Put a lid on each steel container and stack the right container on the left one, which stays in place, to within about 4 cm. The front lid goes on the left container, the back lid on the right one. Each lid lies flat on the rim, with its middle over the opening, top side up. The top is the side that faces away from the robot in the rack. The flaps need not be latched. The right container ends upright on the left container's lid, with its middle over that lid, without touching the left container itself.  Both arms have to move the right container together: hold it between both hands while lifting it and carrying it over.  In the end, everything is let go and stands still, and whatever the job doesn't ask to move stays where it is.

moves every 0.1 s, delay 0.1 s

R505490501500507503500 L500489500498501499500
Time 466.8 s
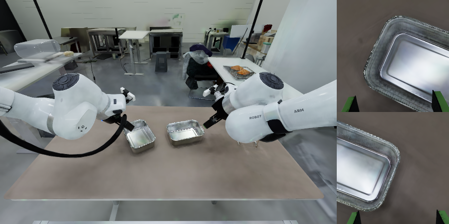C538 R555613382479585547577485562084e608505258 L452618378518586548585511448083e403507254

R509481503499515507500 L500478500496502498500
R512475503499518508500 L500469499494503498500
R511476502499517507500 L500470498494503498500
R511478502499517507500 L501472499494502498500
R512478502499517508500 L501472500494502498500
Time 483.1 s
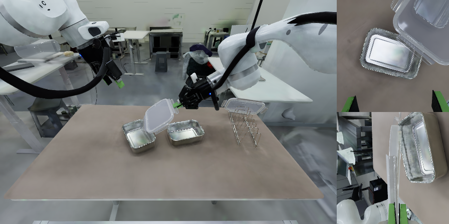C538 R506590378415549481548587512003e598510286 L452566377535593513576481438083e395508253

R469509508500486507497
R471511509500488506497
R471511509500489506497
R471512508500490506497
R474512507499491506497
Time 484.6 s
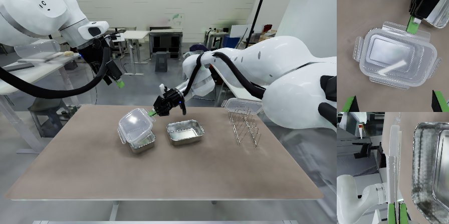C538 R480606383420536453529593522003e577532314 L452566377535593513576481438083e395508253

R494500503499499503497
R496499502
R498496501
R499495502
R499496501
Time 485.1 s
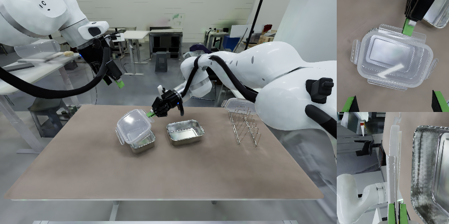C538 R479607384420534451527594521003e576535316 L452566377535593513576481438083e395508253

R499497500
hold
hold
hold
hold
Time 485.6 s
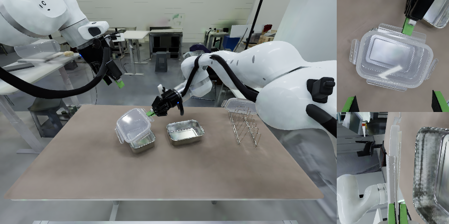C538 R479606384419534451527594521003e576535316 L452566377535593513576481438083e395508253

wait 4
R505508502501500498497
R510516503502500496497
R511520503505499491497
R508518503508498488497
R505514504509498486497
R506515504509498485497
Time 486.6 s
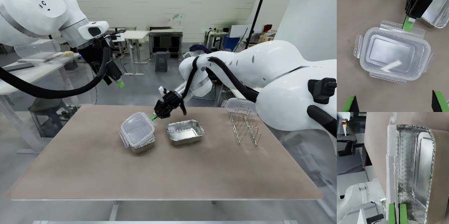C538 R483614385427551455540586531003e575534314 L452566377535593513576481438083e395508253

R507517504508498486497
R504515503507499488497
R503509502504499492497
R503508501503499493497
R504508501503499494497
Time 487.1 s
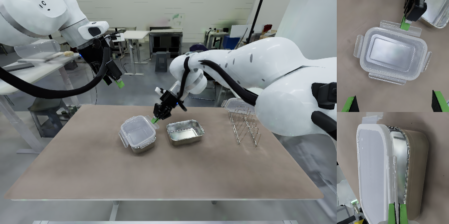C538 R485621387438567459554574541003e572533311 L452566377535593513576481438083e395508253

R501509501504499494497
R501508501504500494497
R502508502504500494497
R502508501504499494497
R502505501502500496517
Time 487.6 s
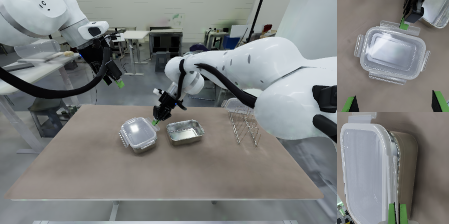C538 R485625387446576464560565546003e570533310 L452566377535593513576481438083e395508253

R501502501500500498517
R502501501500500500516
R501501500500500500508
hold
hold
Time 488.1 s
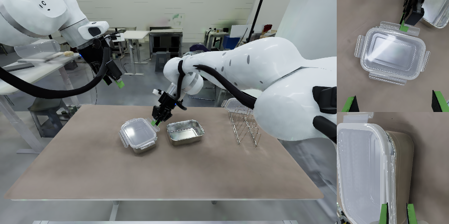C538 R486625387446576464561565546020e570533309 L452566377535593513576481438083e395508253

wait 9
R507490505 L510507497502503501500
R514480510500499500500 L519514493503505503500
R521477510502492499500 L526520491504506504500
R522484508504486498500 L524519492504506504500
R518493506505483497500 L523519492504506504500
R516495506506483497500 L524519491504506504500
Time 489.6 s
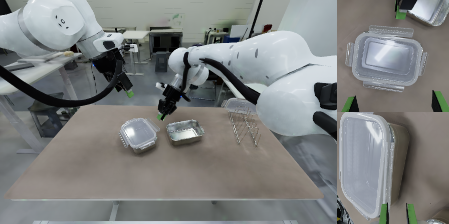C538 R495617391454580461553560560020e572533311 L463575373530594515569490429083e397507253

R517494506506483497500 L525520492504507504500
R518494506506483497500 L525520493504506504500
R518495506506483497500 L525520493504506504500
R517495507506483497500 L526520492504506504500
R517494506505483497500 L525519492503506504500
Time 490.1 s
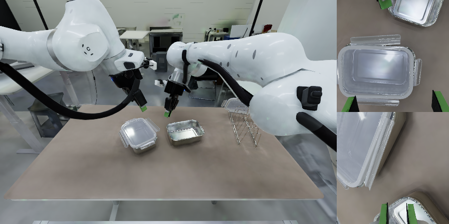C538 R504614394471587459533549581020e572536314 L477586368525595518560500420083e399507254

R518494506505483497500 L525520494503506504500
R520497507506483497500 L525520494504506504500
R520498506506483497500 L525520494504506504500
R521500506506483497500 L525520494504506504495
R522502507506483497500 L526520496503506504495
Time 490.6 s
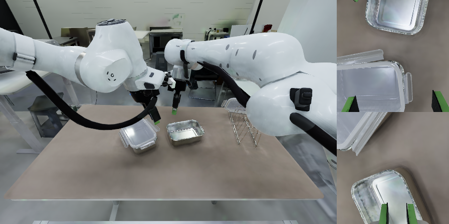C538 R514613398489592463508538592020e572537315 L490596364520596522549509413082e405507259

R524505507506483498506 L527521497503506504490
R524507507506483498506 L526520497503505504494
R527509508506483497509 L526519499503505503487
R527510508506483497500 L526520499503505503492
R523510506505487498506 L526521501503504503483
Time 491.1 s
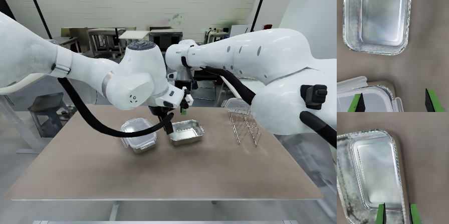C538 R527617402504596472479528594031e573534313 L503607362516596525538517409064e412507266

R518508505504490499500 L525520502503504503490
R510504502502494499500 L516512502502503502491
R503502501 L512509502501502501487
R500500500 L512508502501502501487
L515511501501502501488
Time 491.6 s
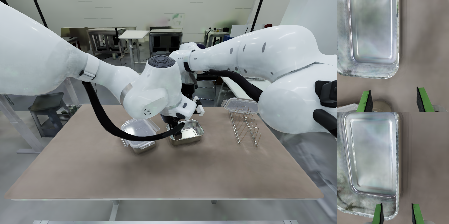C538 R531619404507597476471525592033e574532311 L512613362514595527532522408045e419509272

L512510502
L507505502501500501500
L505504502501501501492
L507505501501501501492
L507506502500500500494
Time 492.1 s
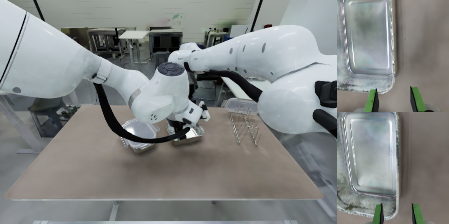C538 R531619404507597476471525592033e574532311 L516617362513595528530524407033e422510276

L507505502500500500500
L506505502500501501500
L505504501
L503502500
hold
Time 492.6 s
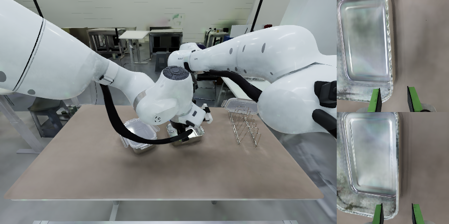C538 R531619404507597476471525592033e574532311 L518619363513595528528524407033e424511278

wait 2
R502510498 L502509505
R504518496500501500500 L503516510500501500500
R503516497 L504515510
R501512497501501501494 L503512507501501499494
R500509496501501501494 L502509504501500500494
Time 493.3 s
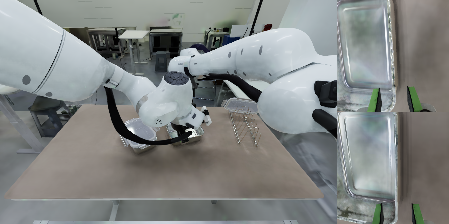C538 R533624403507597476471525592032e574532311 L519624366513595529527524407032e427513282

R502513496501501500495 L502512504
R501511497 L502511505
R500505498 L502505504
R500504498 L501505503
R500506498 L502507503
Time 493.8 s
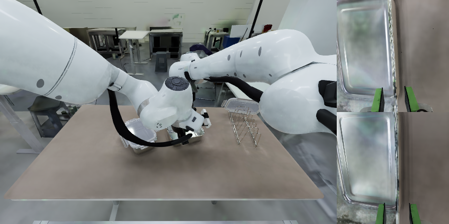C538 R533629402507597476472525593027e574531311 L520628367513595529528524407027e428514284

R500507497 L502509503
R500507498 L502507503
R500505498 L502505502
R500503499500500500473 L501503502500501500473
R500501499500500500473 L501501501500501500473
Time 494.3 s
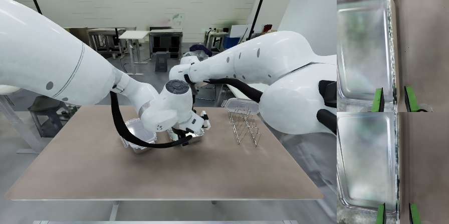C538 R533632401507597476472525593025e574531311 L520631368513595529527524407024e430515286

R500500500500500500475 L500500501500500499475
R500500500500500500484 L501500501500500499484
R499500499500500501493 L500500501500500499493
R500500498500500501494 L499500501500500500494
R500500498500500500494 L499500501500500500494
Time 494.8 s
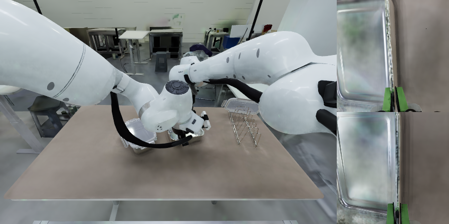C538 R533632401507597477472524593006e574531311 L520631368513595529527524407006e430515286

R500500498500500500494
R500500498
R500500498
R500500498
R500500498
R500500498
R500500498
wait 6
R500488497499503500494 L497488502500502500494
R499475496499505500494 L493475502500504500494
R496461494499508500494 L486461502500508500494
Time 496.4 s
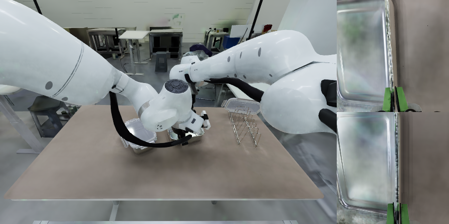C538 R533628401506597477475524594006e575530310 L519627368514595528524524406006e427514283

R493458493499510500494 L481458502500510500494
R490466491499513500494 L476466503500513500494
R488472490499514500494 L473472503500514500494
R486480489499514500494 L472480503500514499494
R484483489499513500494 L472483504500513499494
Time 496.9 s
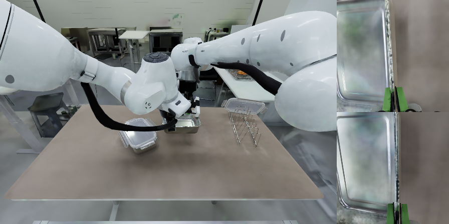C538 R528611398500597476498524597006e577526306 L507610369520595524501524403006e417509273

R483488489499514500494 L471488505500514500494
R482490489499514500494 L470490506500514500494
R481493487499515500494 L470493505500515499494
R480495486500515500494 L470495505500515499494
R478497486500515500494 L469497506500515499494
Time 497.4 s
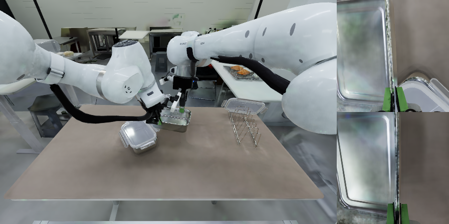C538 R519606393494597476525524594006e577524303 L490606371526595517475524406006e410507266

R477498486500515500494 L470498506500515499494
R476499486499515501494 L470498507501515499494
R476499486500515501494 L471498508501515499494
R475498485500516501494 L471497508501516499494
R474498485500516500494 L471497508500516499494
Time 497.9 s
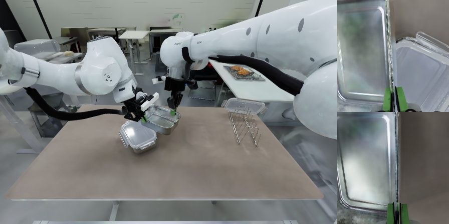C538 R507606386488597479551524583006e576521298 L473606373530595509449524418006e405507265

R473498485500516501494 L472497508500516500494
R472498485500516501494 L472497509500516500494
R471499485500516501494 L473498509500516499494
R472500486500515500494 L475500509500515499494
R482499492500509500494 L487499507500509499494
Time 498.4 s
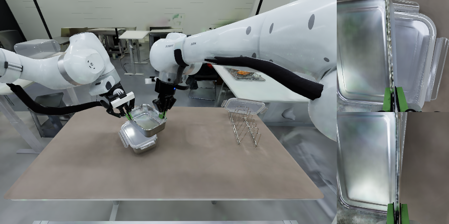C538 R492606378482597484574524563006e574520294 L456605376531595499426524437006e403507267

R487503494501507501494 L492502506500506500494
R487506494500507501494 L493505506501507500494
R483507492500507501494 L489507505500507500494
R486504494500506500494 L492504505500505499494
R492501497501503500494 L498501505
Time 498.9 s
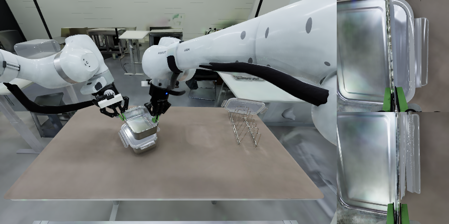C538 R487608375481597486581524554006e573520292 L451608378531595495419524446006e404507270

R494503498501502501494 L500502504501502499494
R494505498 L500504504
R493506498500502501494 L499505503500502500494
R493505498500502500494 L499505504
R493505498500503500494 L499504504500502500494
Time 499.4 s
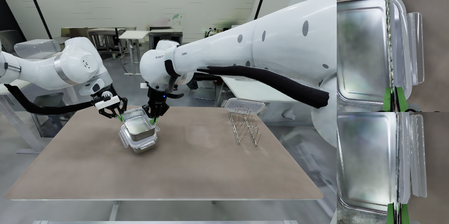C538 R485611375480597487583524551006e572520292 L449611378531595494417523449006e404508271

R494504498 L500503504
R495502499 L501501503
R497500500 L502499503
R497499500 L503498503
R497499500 L503498503
R497499500 L503498503
R497499500 L503498503
R497499500 L503498503
R497499500 L503498503
R497503500 L503502503
R497505501 L503505504
R498506501 L503505504
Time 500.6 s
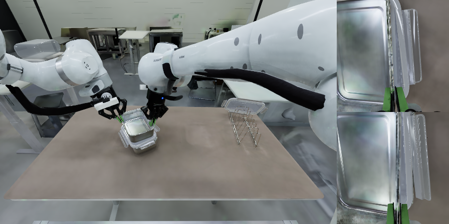C538 R485613374480597487583524550006e571521292 L448613378530595493417523450006e405508272

R498505501 L503504504
R498504501 L503503503
R498506501 L503505503
R497506500 L503505503
R497504499500500501521 L503503502501500499521
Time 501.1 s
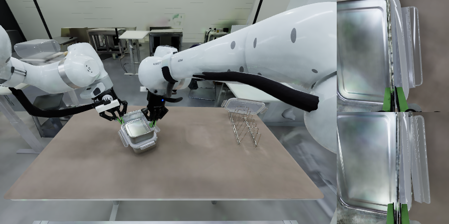C538 R485615375480597487583524550006e571521293 L448615379531595494417524450006e406508274

R498504499500500501521 L503503502501500499521
R498504500500500501520 L503503502500500500520
R499499505501500501512 L503501499499500500512
R499498504 L503500499
R499499503 L502500498
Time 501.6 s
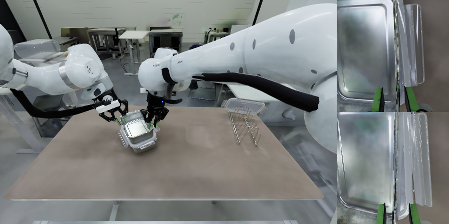C538 R484616374479597487583525550026e571521293 L449615380531595494417524450027e406508274

R499500502 L502500499
R499500502
hold
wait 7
R503487502 L496488500
R506473503 L492475501
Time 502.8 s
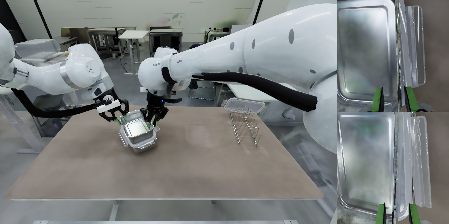C538 R484615375479597487583525550026e572520292 L449615380532595494417525450027e405508272

R516466505500504500500 L489460497501500500500
R524469506501509500500 L490455493
R528484506501511500500 L497460489503499500500
R527492505501512501500 L501466488503499500500
R521498504501510501500 L503476488503499500500
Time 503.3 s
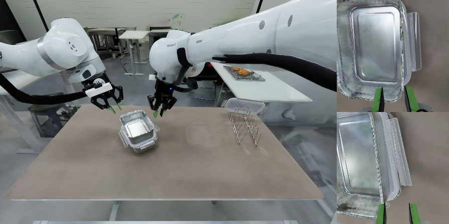C538 R494602379476597491589526537026e580516289 L447593377533594498418527450027e400507263

R521497504502510501500 L501475488503499500500
R523494504502512501500 L501471488503499500500
R523495504502510501500 L501473487503499500500
R523495504501510501500 L501473488503499500500
R523496505501512501500 L502473488503499500500
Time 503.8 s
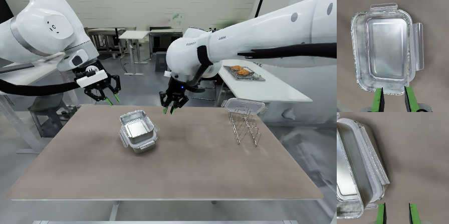C538 R505599382472596499594528520026e588511285 L449579372534594503419531450027e395508253

R522496505501510501500 L502474488
R523495503501510501500 L501473488503499500500
R523495505501512501500 L502472490503499500500
R522496504502510501500 L502473489503499500500
R523495503501510501500 L501473488503499500500
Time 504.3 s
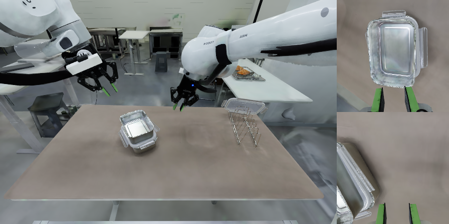C538 R517596386470595507595530501026e595509281 L451564365535593508420534451027e392509245

R525495505501513501500 L502472489503499500500
R523496505501510501500 L501476489502499500500
R524495504502511501500 L500482492502499500500
R527495506502514502500 L500487495
R535493507502516502500 L500491496
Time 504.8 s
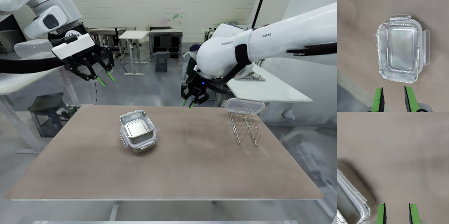C538 R531593391470594517591534477026e604507276 L452552361536593513421537451027e390510241

R535493505501516502500 L499496498
R532493507502516501500 L499502501
R531494507502516502500
R533494507502516502500
R533493506501515502500
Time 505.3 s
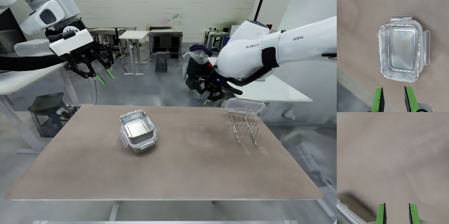C538 R547589395472592527580538454026e612506271 L452552361535593513421537451027e390510240

R532493506501515501500
R531493507502516501500
R532493507502516501500
R532494506502516502500
R533493507502516502500
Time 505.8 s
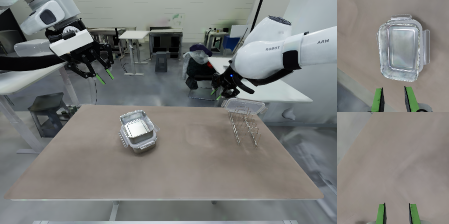C538 R564585400479590537562542434026e616505266 L452552361535593513421537451027e390510240

R532493507502516502500
R532494506501516502500
R531494507501516502500
R531493507502516501505
R531493507502516501505
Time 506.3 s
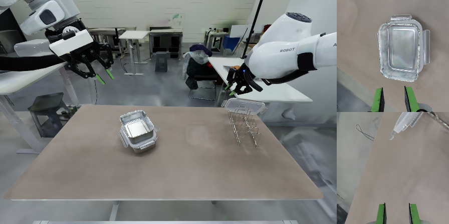C538 R583581406489588546535547419030e617505263 L452552361535593513421537451027e390510240

R532493506502516502500
R532493507501516502500
R532492507501516501500
R532492508501516501500
R532493508501516501500
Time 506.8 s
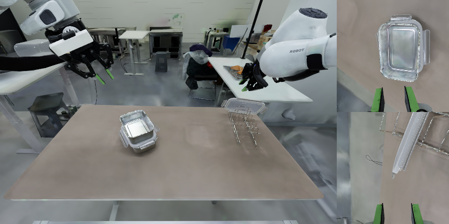C538 R598577410498587550510550414032e617505261 L452552361535593513421537451027e390510240

R530494508501514501500
R517497505501509501500
R514498503501507501500
R515497503501508501500
R517496504501508500500
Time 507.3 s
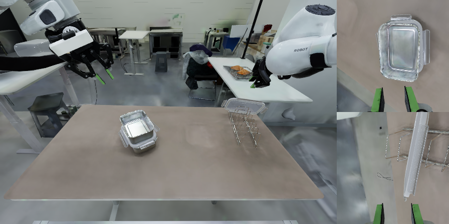C538 R610574413506586551492552415032e616505262 L452552361535593513421537451027e390510240

R512498504500507500500
R507500502500504500500
R507499501500503500500
R507498500500504500500
R508498501500504500500
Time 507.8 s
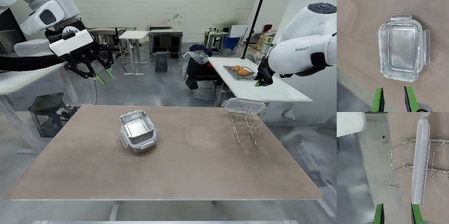C538 R615573414510585551484552416032e615505263 L452552361535593513421537451027e390510240

R507499501500504500500
R507500502500503501500
R505500501500502500500
R503500500
hold
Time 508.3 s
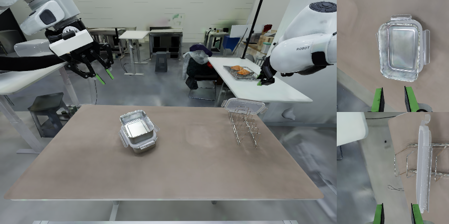C538 R617572415511585551481552417032e615505264 L452552361535593513421537451027e390510240

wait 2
R499513498
R497525496
R496533496
R496532496
R497531496
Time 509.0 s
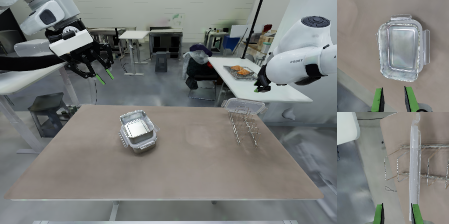C538 R615586413511586551481552417032e614505266 L452552361535593513421537451027e390510240

R497529497
R499519499
R500514502
R500513504
R500516505
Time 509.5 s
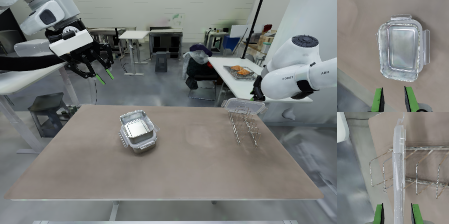C538 R615595413511585551481552417032e613505269 L452552361535593513421537451027e390510240

R500513504
R501506502
R501504502
R501505503
R501507504
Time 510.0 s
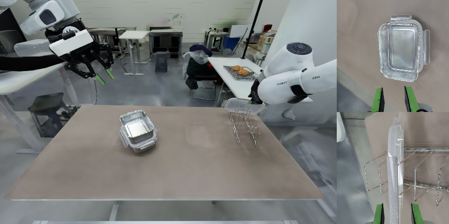C538 R615600414512585551481552417032e612506273 L452552361535593513421537451027e390510240

R501506505
R501505505
R501504504
R500502502501500500468
R500500500501500500468
